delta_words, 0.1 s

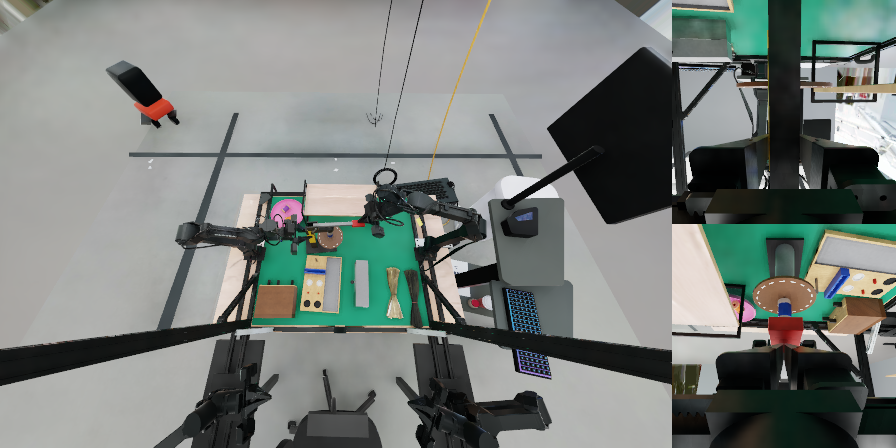R 104 739 344, -75 66 -7, 9 0 -100, 0. L -124 833 321, 98 19 9, -9 0 100, 25. Camera 1024, 0 91 41, 100 0 0

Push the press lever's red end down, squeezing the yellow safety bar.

R left 1 down 14 tipright 1 L tipaway 0 close 13
